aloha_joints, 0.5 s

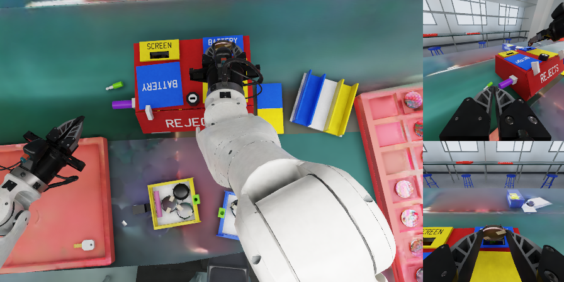R joints 26 -116 -78 -86 -165 -34 -15, 578 12 150, 85 4 -53, 5 -100 -1, 39. L joints -33 9 73 -101 -67 -16 -14, 414 347 127, 80 -45 -41, -49 -87 0, 0. Camera 301 -1 868, 9 5 -99, 0 -100 -5
[-0.580, 0.154, 1.278, -1.761, -1.162, -0.286, -0.247, 0.00, 0.450, -2.017, -1.359, -1.508, -2.888, -0.601, -0.258, 0.48]

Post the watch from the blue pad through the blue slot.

[-0.580, 0.154, 1.278, -1.761, -1.162, -0.286, -0.247, 0.00, 0.414, -2.019, -1.377, -1.484, -2.895, -0.604, -0.256, 0.31]
